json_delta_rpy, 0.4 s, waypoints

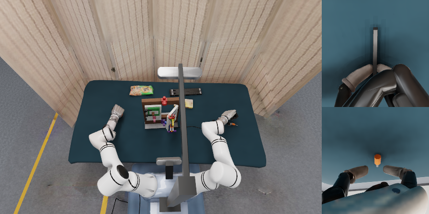R 454 -499 43, -24 -58 -78, 93 -36 -1, 27, tips 14 95 119, 4 122 150, -8 78 94, -25 82 77, -43 76 77. L 538 371 5, 0 7 -100, 93 -37 -3, 5, tips 15 98 109, 43 105 136, 34 75 79, 51 74 70, 61 80 51. Camera -129 49 1255, 51 -2 -86, -2 -100 0

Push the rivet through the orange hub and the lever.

{"right": {"position": {"x": 1.8, "y": -10.0, "z": -6.0}, "rotation": {"roll": -0.2, "pitch": -0.1, "yaw": 0.1}, "grip": 0.26, "thumb": {"thumb_x": 0.0, "thumb_y": 0.2, "thumb_z": -0.4}, "index": {"index_x": 0.0, "index_y": -0.6, "index_z": -0.1}, "little": {"little_x": 0.0, "little_y": 0.0, "little_z": -0.2}}, "left": {"position": {"x": 0.0, "y": -0.9, "z": 0.2}, "rotation": {"roll": 0.1, "pitch": -0.3, "yaw": -0.8}, "grip": 0.00, "thumb": {"thumb_x": 0.1, "thumb_y": 0.0, "thumb_z": 0.2}, "index": {"index_x": 0.0, "index_y": 0.1, "index_z": 0.1}}}
